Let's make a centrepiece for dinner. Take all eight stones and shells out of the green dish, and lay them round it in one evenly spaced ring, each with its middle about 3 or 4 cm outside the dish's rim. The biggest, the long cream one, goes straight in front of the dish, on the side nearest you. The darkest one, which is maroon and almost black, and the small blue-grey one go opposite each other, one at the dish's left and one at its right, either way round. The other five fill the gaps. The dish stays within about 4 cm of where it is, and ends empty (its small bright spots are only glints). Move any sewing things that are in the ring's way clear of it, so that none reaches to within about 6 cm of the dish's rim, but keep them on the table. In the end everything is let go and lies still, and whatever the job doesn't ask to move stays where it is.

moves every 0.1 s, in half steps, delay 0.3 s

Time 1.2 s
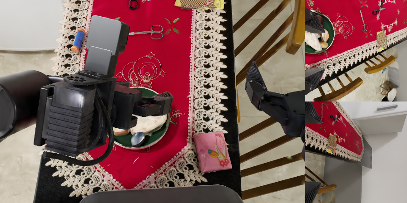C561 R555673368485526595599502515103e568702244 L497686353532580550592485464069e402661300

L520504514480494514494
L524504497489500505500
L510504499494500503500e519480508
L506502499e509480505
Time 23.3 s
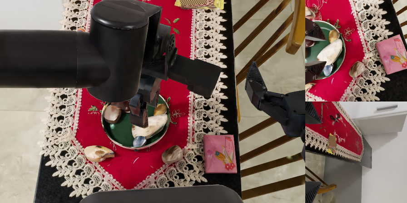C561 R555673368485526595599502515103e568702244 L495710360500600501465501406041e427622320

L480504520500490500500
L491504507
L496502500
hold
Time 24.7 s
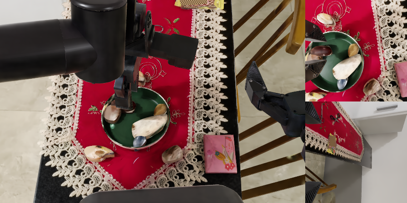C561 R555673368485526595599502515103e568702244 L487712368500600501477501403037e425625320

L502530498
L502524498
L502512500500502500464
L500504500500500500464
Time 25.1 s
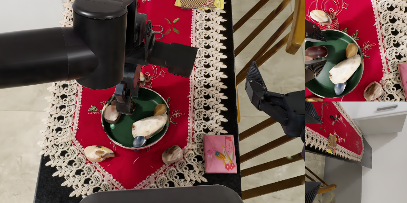C561 R555673368485526595599502515103e568702244 L487718368500600501475501403037e425628320

L500500502500500500474
L500500500500500500483
L500500500500500500483
L500500500500500500483
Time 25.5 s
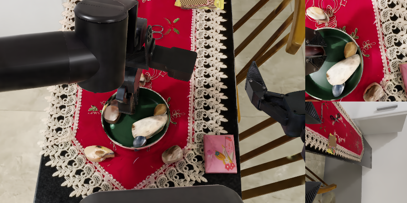C561 R555673368485526595599502515103e568702244 L488720368500600501475501403018e426629320

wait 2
L500480500
L500460500
L475440495
L448434486
L421458479502496500490
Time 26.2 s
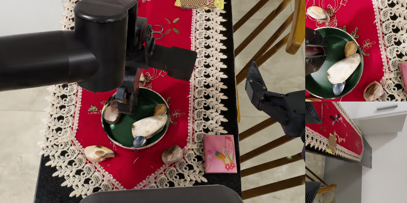C561 R555673368485526595599502515103e568702244 L487718368500600500475500403018e424628320

L408486474
L423520475500496502490
L446540484
L475548489
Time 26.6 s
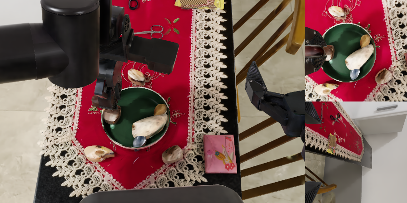C561 R555673368485526595599502515103e568702244 L477709364500600501475501403018e415622316

L489550493
L498538496
L500528496e500524500
L502514500500500500514e500518500
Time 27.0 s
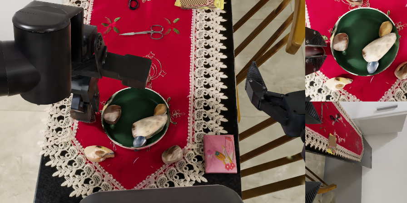C561 R555673368485526595599502515103e568702244 L468716361500600501477501403018e407625313

L502506498498498498512
L500500500500498500510
hold
hold
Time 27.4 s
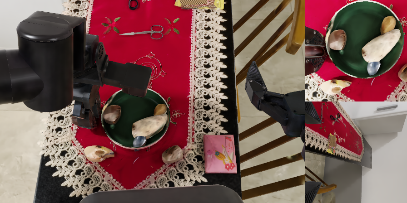C561 R555673368485526595599502515103e568702244 L468721361500600501477501403022e407628313

hold
hold
L500480500
L500460500
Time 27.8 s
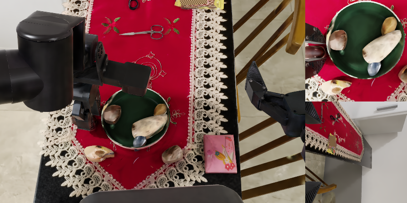C561 R555673368485526595599502515103e568702244 L467721361500600501478501402028e407628313

L521446510500498500506
L542446513502496500506
L558468515502498500511
L558490513502498500508
L543502507500498500508
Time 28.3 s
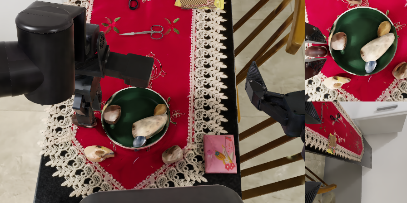C561 R555673368485526595599502515103e568702244 L470714361500600500479500402031e408626314

L530504503500498500505
L514502502
L506500499
hold
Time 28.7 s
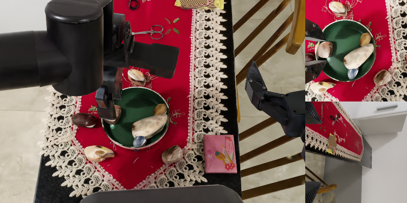C561 R555673368485526595599502515103e568702244 L480712363500600501480501402041e416625317

hold
L500512502500494500500
L500524502500488500500
L500534498498492500500
L502538496
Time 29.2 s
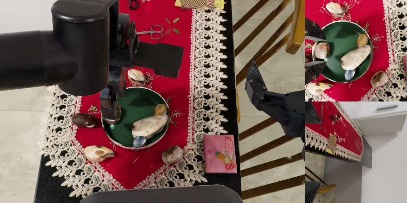C561 R555673368485526595599502515103e568702244 L481712363500600501482501402043e418626318

L500532498
L498524498
L498512500500500500460
L500506500500500500460
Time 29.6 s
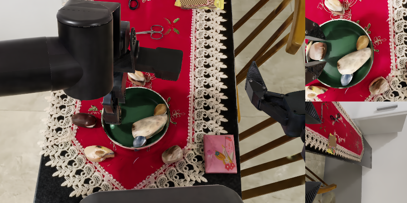C561 R555673368485526595599502515103e568702244 L481718363500600501486501401043e419629318

L500502502500500500467
L498500502500500500472
L500500500500500500472
L500500500500500500472
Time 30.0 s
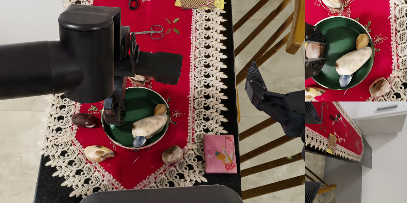C561 R555673368485526595599502515103e568702244 L481720363500600501486501401029e419631318

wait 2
L498474500
L498450500
L486438540502512500490
L472440574502524500490
L457478585504522502490
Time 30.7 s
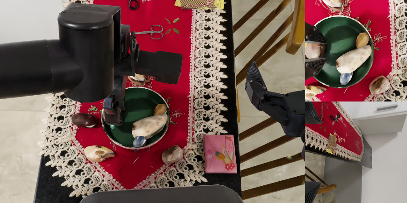C561 R555673368485526595599502515103e568702244 L481718363500600500486500401029e419630318

L461512579504518502490
L475544541500510502490
L489558513
L500550498
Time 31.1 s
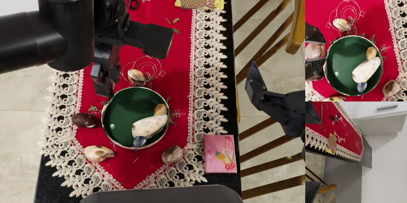C561 R555673368485526595599502515103e568702244 L477710376501600501470501405029e418624318

L500536496
L500516500500500500514
L500506500500500500507
L500500502500500500505
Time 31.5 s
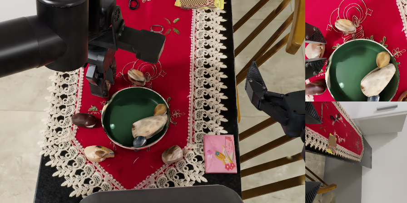C561 R555673368485526595599502515103e568702244 L474719379500600501468501405029e419629319

hold
hold
hold
hold
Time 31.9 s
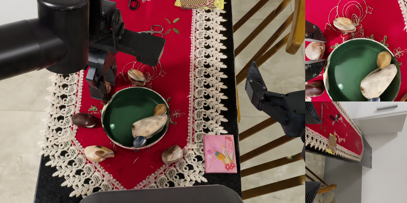C561 R555673368485526595599502515103e568702244 L474721379500600501468501405036e420630319

L500474500
L500450500
L520442484502480500500
L540448461502458500500
L564472440502452498500
L571490435502448498500
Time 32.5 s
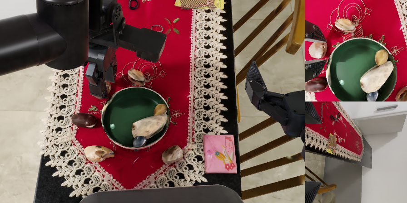C561 R555673368485526595599502515103e568702244 L474716378499600500471500404036e420628319

L571504431498450498500
L569506434498452498500
L560506443498462496500
L545494457502458500500e555452506
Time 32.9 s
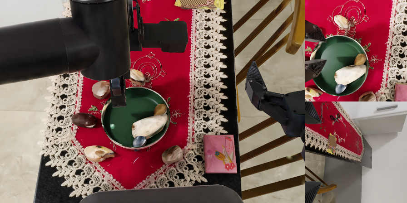C561 R555673368485526595599502515103e568702244 L484711368499600502509502400036e426627320

L540484465502464500500e547458505
L535484468502468502500e536470502
L522484483502480502500e524480501
L510488497502490500500
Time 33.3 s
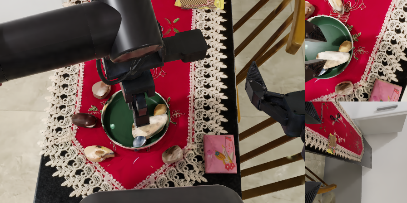C561 R555673368485526595599502515103e568702244 L493714358500600500530500405036e435627322

L500494504
L498498502
hold
hold
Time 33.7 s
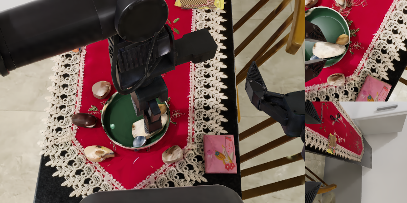C561 R555673368485526595599502515103e568702244 L496712355500600500540500408036e439624322

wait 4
L500506502500502500507
L502514504500504500507
L504516500498504502506
L504520496e510480499
L504520498e506474499
L493514505
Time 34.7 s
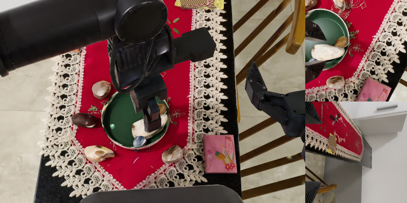C561 R555673368485526595599502515103e568702244 L496713356500600501539501408041e439624322

L498512500
L502516496
L502514496e504480498
L502514496e506476497
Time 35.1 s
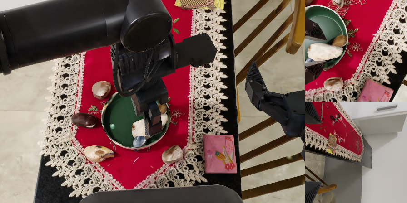C561 R555673368485526595599502515103e568702244 L496716356499600500539501408042e440622322

L496506504
L500504500502502500460
L502502498500502500460
L500500498500500500467e502488498
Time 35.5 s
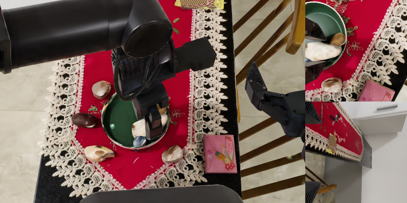C561 R555673368485526595599502515103e568702244 L496719356499600500539500408042e441620322

L500500500500500500473e504488500
L498500500500502502473
L502500498500502500473
L504500496
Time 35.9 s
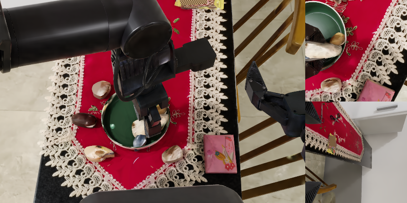C561 R555673368485526595599502515103e568702244 L496719356500600500539500408028e441619322

hold
hold
hold
hold
